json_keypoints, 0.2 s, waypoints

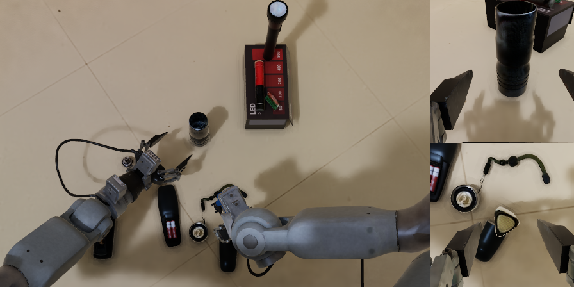R 278 -85 128, 22 9 -97, 38 -92 0, 59. L 489 22 104, 61 -72 -35, -76 -65 0, 84. Camera 97 -21 1460, 27 -3 -96, -12 -99 0
{"right": {"points": [252.1, -96.0, 244.3, 262.7, -48.1, 127.8, 293.1, -121.2, 127.5]}, "left": {"points": [415.9, 108.2, 145.9, 448.9, -11.3, 104.4, 528.4, 55.8, 104.6]}}

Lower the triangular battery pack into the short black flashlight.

{"right": {"points": [247.0, -94.1, 238.1, 255.6, -47.3, 120.9, 287.3, -120.9, 121.3]}, "left": {"points": [416.9, 104.9, 143.5, 449.8, -15.1, 102.6, 529.8, 52.4, 102.9]}}
